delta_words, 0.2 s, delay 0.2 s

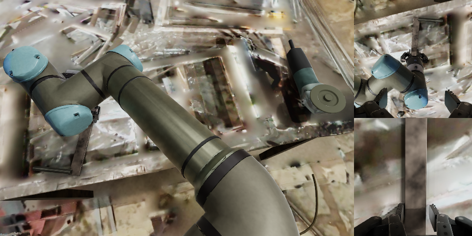R -305 652 246, 0 100 1, 99 0 -10, 42. L -301 250 103, 1 88 48, -100 -2 6, 88. Camera 670, -1 93 35, 100 1 0

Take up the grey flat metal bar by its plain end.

R down 6 tipaway 0 close 1
